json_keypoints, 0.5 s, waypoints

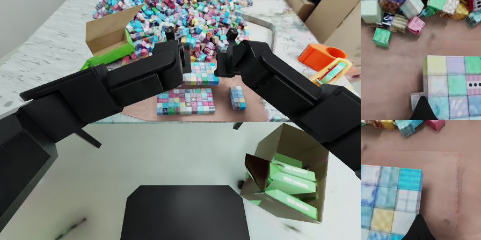R 642 -116 61, 51 25 -82, 16 -97 -20, 0. L 635 36 71, 57 -10 -82, 4 -99 15, 0. Base. Camera 218 25 442, 50 0 -87, 0 -100 0
{"right": {"points": [580.7, -145.9, 159.6, 640.1, -106.2, 62.6, 643.2, -125.5, 58.7]}, "left": {"points": [567.1, 47.9, 169.2, 635.3, 25.6, 72.5, 634.5, 45.4, 69.4]}, "base": [0.0, 0.0, 0.000]}

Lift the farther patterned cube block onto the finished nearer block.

{"right": {"points": [567.5, -128.3, 171.3, 627.6, -82.8, 77.4, 632.2, -101.8, 73.3]}, "left": {"points": [553.6, 34.5, 175.8, 621.2, 4.4, 80.8, 621.7, 24.0, 77.0]}}
